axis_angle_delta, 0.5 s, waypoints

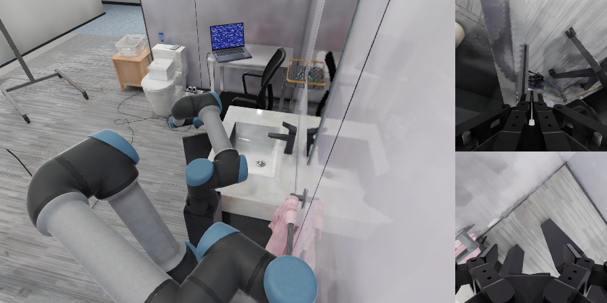R 324 -245 878, -1 0 -100, -64 -77 1, 85. L -186 1072 336, 45 30 -84, -55 84 0, 1. Camera 269 -397 1557, -16 70 -69, 97 23 0

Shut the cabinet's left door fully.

right position: 0.0 0.0 0.0
left position: 2.1 -3.5 0.2; rotation: 0.12 -0.26 -0.96 13.7; gripper: 0.0
